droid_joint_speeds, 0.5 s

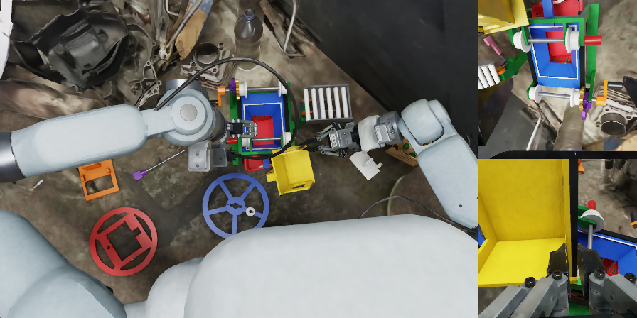R joints -64 48 13 87 3 24 -70, 335 -134 226, 2 84 -55, 95 15 27, 9. L joints -13 -44 71 -120 35 -14 58, 360 35 317, 16 -29 -94, 13 95 -27, 96. Camera 104 48 1194, 22 -2 -98, -9 -100 0

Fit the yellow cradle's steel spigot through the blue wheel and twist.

[0.26, 0.12, -0.22, 0.08, -0.07, -0.31, 0.07, 1.00, -0.03, -0.02, -0.20, 0.20, -0.52, -0.06, 0.13, 0.06]
